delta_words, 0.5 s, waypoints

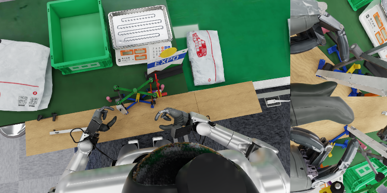R 60 805 60, -81 34 -47, -52 -6 85, 25, tips 66 138 105, 67 144 131, 26 100 80, 23 99 84, 8 124 87. L -152 866 110, 93 14 35, 35 0 -94, 29, tips 40 -131 114, 23 -139 146, -11 -109 87, -17 -111 85, -26 -133 88. Camera 1008, 0 98 22, 100 0 0

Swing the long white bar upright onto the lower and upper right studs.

R up 1 tipaway 0 close 1t500500500i500499500r500500500 L left 80 down 34 near 27 tipnear 8 cw 3 tipleft 34 open 4t500500500i500501500m500500500
